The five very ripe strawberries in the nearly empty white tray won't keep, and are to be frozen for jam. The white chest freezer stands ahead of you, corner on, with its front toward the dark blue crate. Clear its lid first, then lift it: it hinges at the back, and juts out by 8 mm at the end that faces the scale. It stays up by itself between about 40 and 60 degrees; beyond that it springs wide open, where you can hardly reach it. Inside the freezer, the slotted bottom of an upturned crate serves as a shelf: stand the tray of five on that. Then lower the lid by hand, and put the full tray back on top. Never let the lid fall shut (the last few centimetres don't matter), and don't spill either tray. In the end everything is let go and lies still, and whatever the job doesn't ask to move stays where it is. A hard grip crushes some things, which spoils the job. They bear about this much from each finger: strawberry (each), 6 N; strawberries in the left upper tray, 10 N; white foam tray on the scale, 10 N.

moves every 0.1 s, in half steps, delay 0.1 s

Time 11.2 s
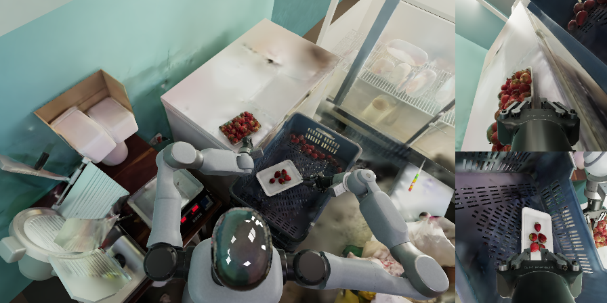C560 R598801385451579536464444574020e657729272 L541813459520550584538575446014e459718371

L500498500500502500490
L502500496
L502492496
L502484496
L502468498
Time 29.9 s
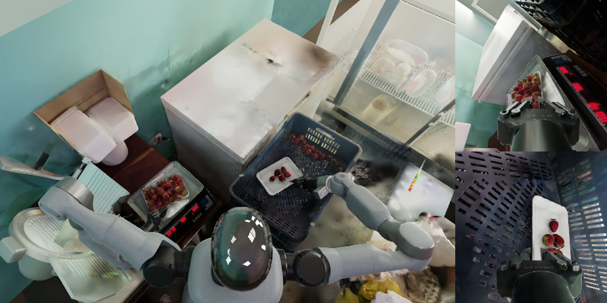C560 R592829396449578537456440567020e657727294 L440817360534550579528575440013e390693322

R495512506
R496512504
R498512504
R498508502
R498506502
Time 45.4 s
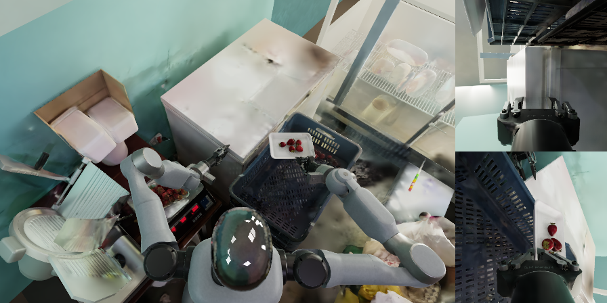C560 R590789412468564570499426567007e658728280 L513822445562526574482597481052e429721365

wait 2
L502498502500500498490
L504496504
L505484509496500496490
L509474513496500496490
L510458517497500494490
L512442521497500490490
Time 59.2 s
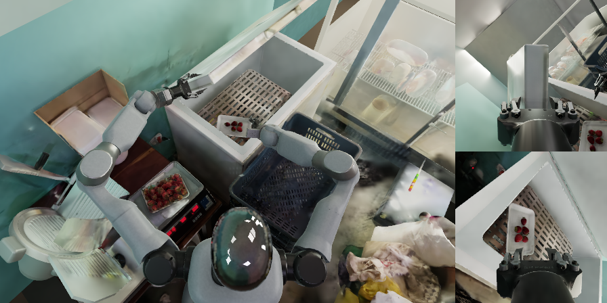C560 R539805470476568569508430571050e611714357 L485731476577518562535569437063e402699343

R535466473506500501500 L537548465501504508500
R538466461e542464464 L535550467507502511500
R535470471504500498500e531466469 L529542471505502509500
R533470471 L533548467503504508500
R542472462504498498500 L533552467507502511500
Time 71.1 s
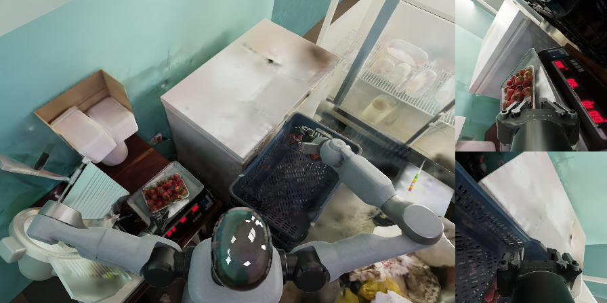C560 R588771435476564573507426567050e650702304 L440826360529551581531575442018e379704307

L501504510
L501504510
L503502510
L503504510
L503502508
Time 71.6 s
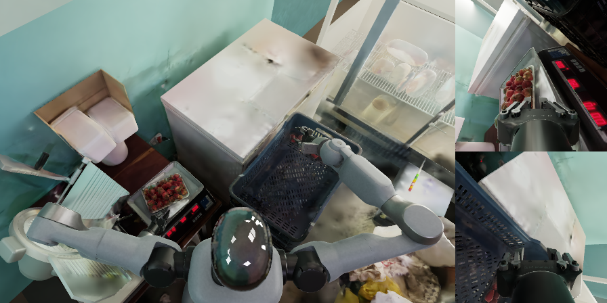C560 R588771435476564573507426567050e650702304 L441827362529551581531575442018e379706306

L501504508
L503504510
L501504510
L501502510
L501504510
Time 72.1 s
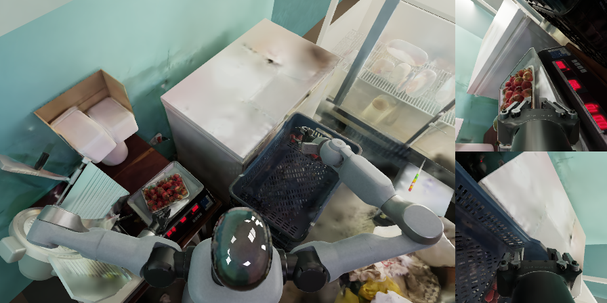C560 R588771435476564573507426567050e650702304 L442828363529551581531575442018e378708305

L501502510
L501502510
L503504510
L503502508
L501502510
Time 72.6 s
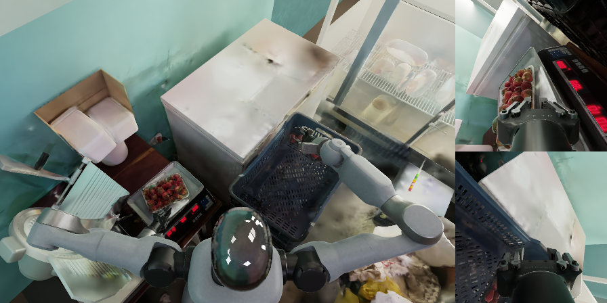C560 R588771435476564573507426567050e650702304 L442829365529551581531575442018e377710303

L501504512
L501502510
L501502510
L503504510
L501502510
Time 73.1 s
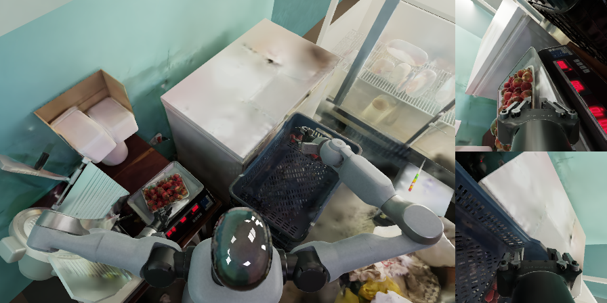C560 R588771435476564573507426567050e650702304 L443830366529551581531575442018e377711302

L501502510
L501504512
L501502510
L501502510
L503504510
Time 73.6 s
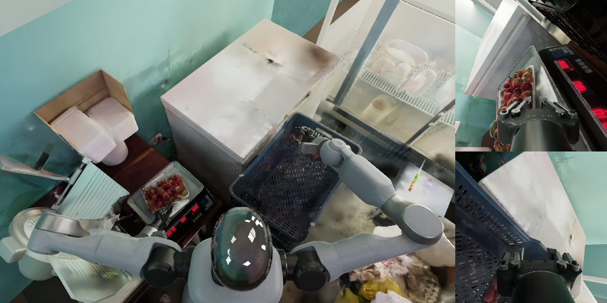C560 R588771435476564573507426567050e650702304 L443831368529551581531575442018e376713301

L501502508
L501502510
L503504512
L501502510
L501500512
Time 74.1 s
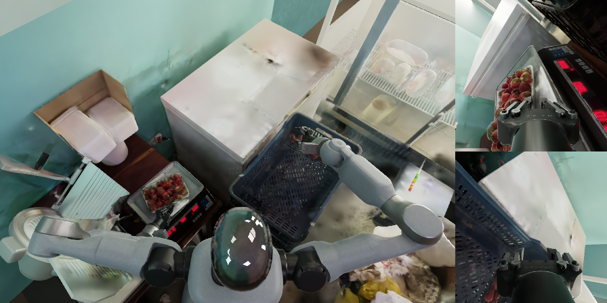C560 R588771435476564573507426567050e650702304 L444833370529551581531575441018e375715299

L503500514
L501500512
L501502512
L501504512
L500500500
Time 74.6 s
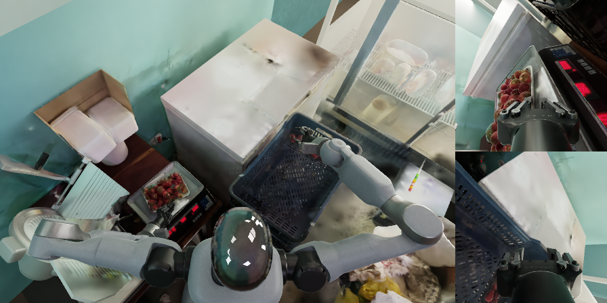C560 R588771435476564573507426567050e650702304 L445833372529550581531575442018e375717298

L500500500
hold
hold
L502498502500500498482
L501496506500500498482
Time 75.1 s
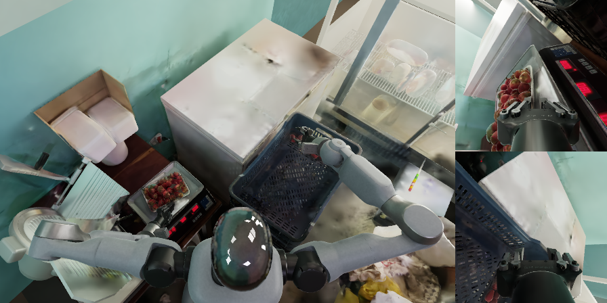C560 R588771435476564573507426567050e650702304 L445833372529550582531576443014e375718298

L502498502498500500489
L502500496
L502492496
L502484496
L502468498
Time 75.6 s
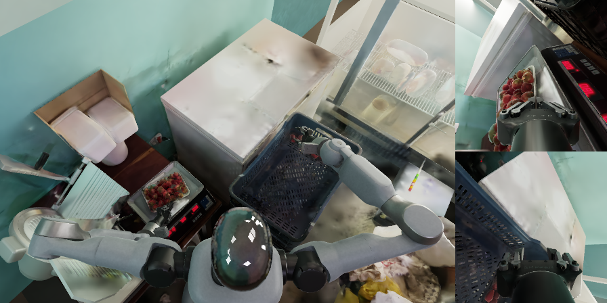C560 R588771435476564573507426567050e650702304 L444832372529551581531575442004e375715299

L506452505
L509434509
L509426507
L510448505
L510476503
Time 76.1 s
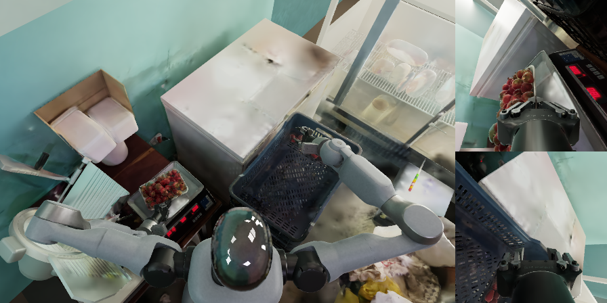C560 R588771435476564573507426567050e650702304 L444821372529552581531575441004e380701306

L504492502
L503492506
L503492506
L503492506
L502494504
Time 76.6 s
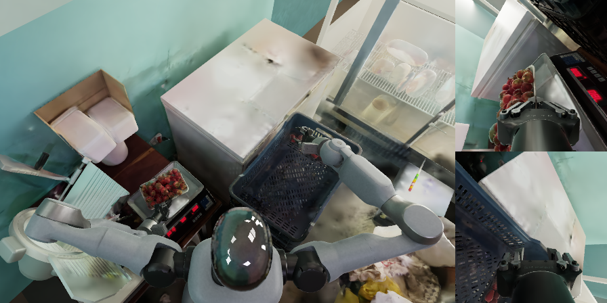C560 R588771435476564573507426567050e650702304 L445820372529551581531575441004e381699307

L502496502
hold
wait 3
L520490520
L543480538
L537480530
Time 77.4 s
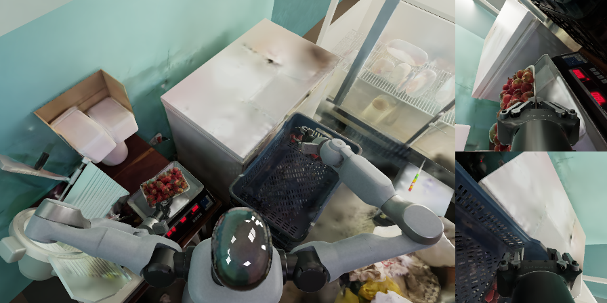C560 R588771435476564573507426567050e650702304 L447819375528551581531575442004e381700306

L538482528
L541486536
L537480530
L535480529
L541484536
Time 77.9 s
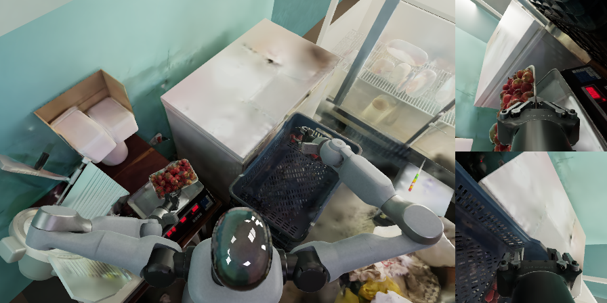C560 R588771435476564573507426567050e650702304 L456814383529551581531575442004e378707302

L535482529
L535482529
L543486534
L531480531e488648411
L523480536502494496497
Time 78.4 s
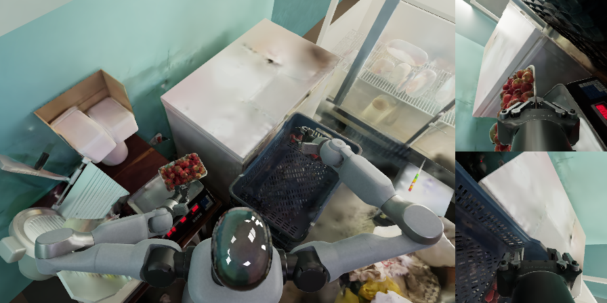C560 R588771435476564573507426567050e650702304 L466810391530551581530575441004e374732290

L542482542
L535484529
L535484531
L543492538500506496497
L529488531500502498497
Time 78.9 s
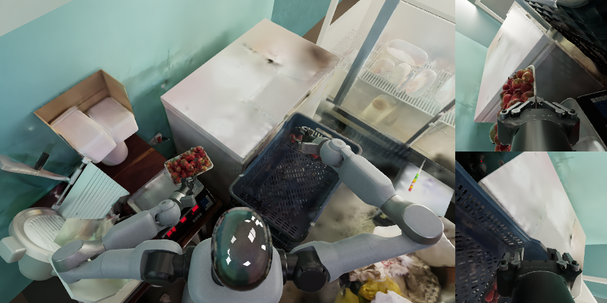C560 R588771435476564573507426567050e650702304 L475807399531550581531575442004e377754287

L511496511498496504497e487400597
L502502500497494506497e487388593
L514496519499494508497e503394617
L525494538499494508497e529374661
L535492557499494508497e548378675
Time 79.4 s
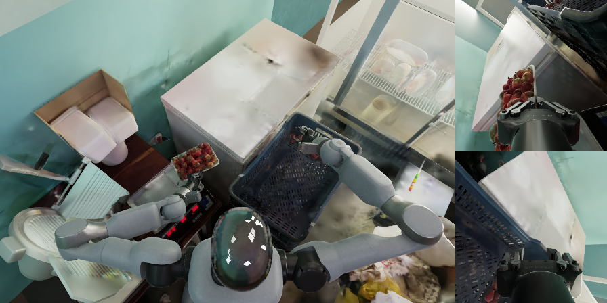C560 R588771435476564573507426567050e650702304 L482805402534549580533574441004e378744306

L538490572501494510497e562386674
L537488582503494514497e572398659
L536486584505496513497e572424629
L542488570505500507497
L545504552
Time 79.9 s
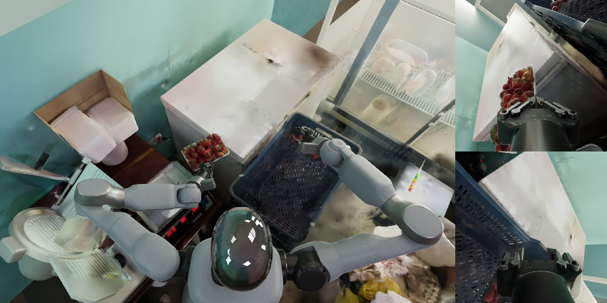C560 R588771435476564573507426567050e650702304 L494803416530550581531575442004e391728337

L551500553
L551498557e561484562
L549498555e563478558
L549496557
L549496557
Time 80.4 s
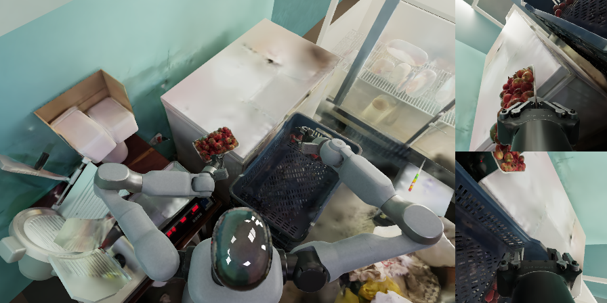C560 R588771435476564573507426567050e650702304 L508803428530551581531575441004e405726351

L551496557
L551500555e566480542
L549500555e569474540
L549494559
L547494561
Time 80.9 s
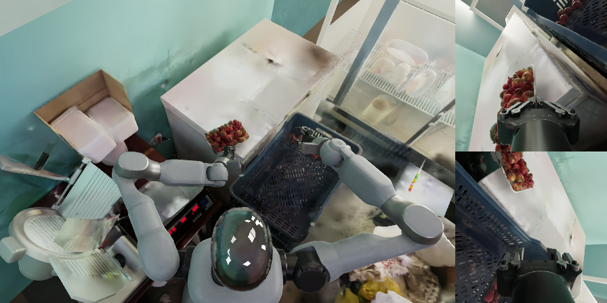C560 R588771435476564573507426567050e650702304 L522803440530551581531575441004e420723361

L549496557
L551498555e572478527
L551500555e576474525
L549496561
L535514553
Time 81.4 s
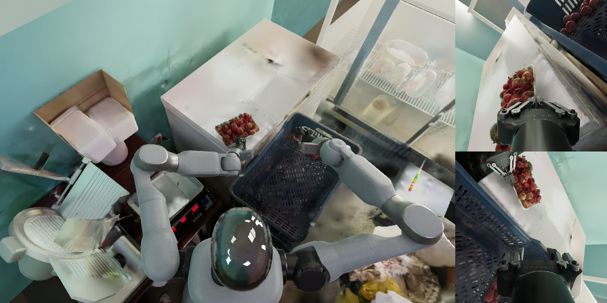C560 R588771435476564573507426567050e650702304 L536803451531551580531575441004e436720367

L528536543
L514544523e543508510
L501538512e532500505
L493522509
L495516510
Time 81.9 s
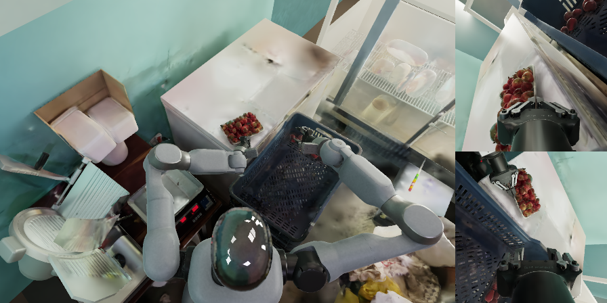C560 R588771435476564573507426567050e650702304 L541810457530551581531575441004e446722370

L500514502500498500514
L502512498500498500511
L497504488498500500508e506486501
L490500479e500476498
L491490471
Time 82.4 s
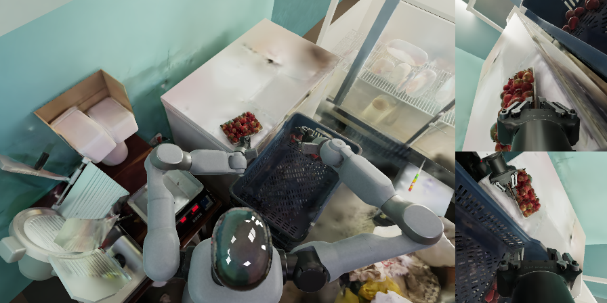C560 R588771435476564573507426567050e650702304 L540810457530549582532576443014e447722370

L491490467
L488456461
L486420455
L495442467
L502492480e500480496
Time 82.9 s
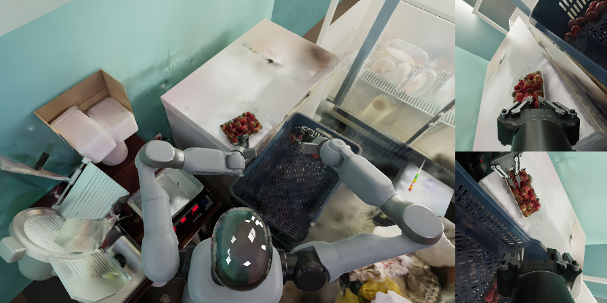C560 R588771435476564573507426567050e650702304 L538797451529549582532576443014e441713368

L497522490e508494501
L498512496
L496512496
L496514496
L498512496
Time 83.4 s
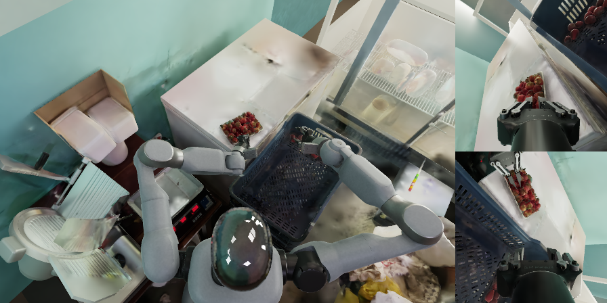C560 R588771435476564573507426567050e650702304 L538796449530550582532576443014e441710367

L500508496
L500506498
hold
hold
hold
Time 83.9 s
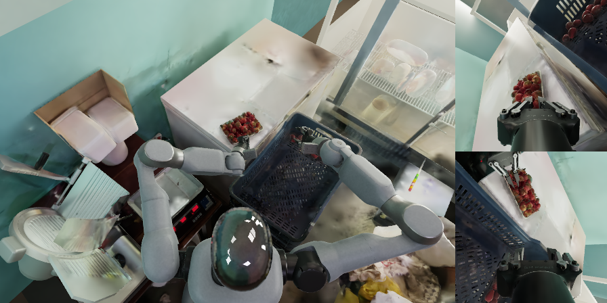C560 R588771435476564573507426567050e650702304 L537797449530551581531575442014e441710367

hold
hold
hold
hold
hold
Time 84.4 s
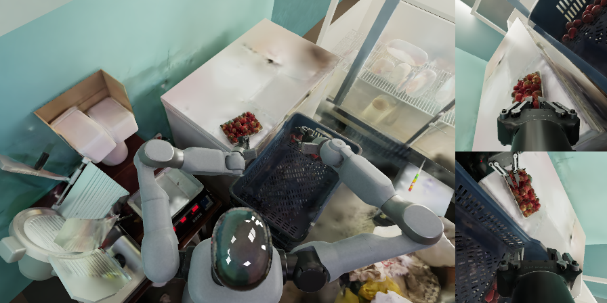C560 R588771435476564573507426567050e650702304 L538797449530550581531575442014e441710367

hold
hold
hold
hold
hold
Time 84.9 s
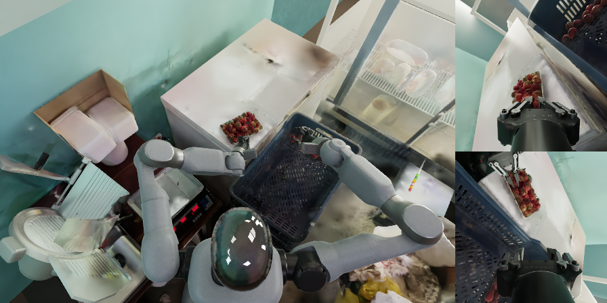C560 R588771435476564573507426567050e650702304 L538797449530550581531575442014e441710367

done
